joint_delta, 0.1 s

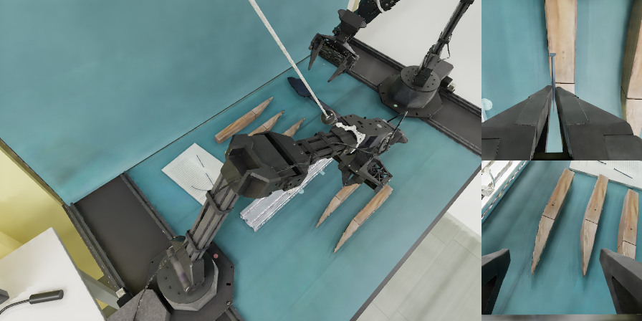R joints -71 1 48 82 73 -150, 200 -192 150, -22 92 -31, 93 29 21, 65. L joints -10 27 -7 0 72 -11, -84 9 80, 1 2 -100, -100 -2 -1, 1. Camera -211 496 792, 42 -37 -83, -66 -75 0

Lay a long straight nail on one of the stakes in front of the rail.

R500500500500500500501 L500499503502497501499
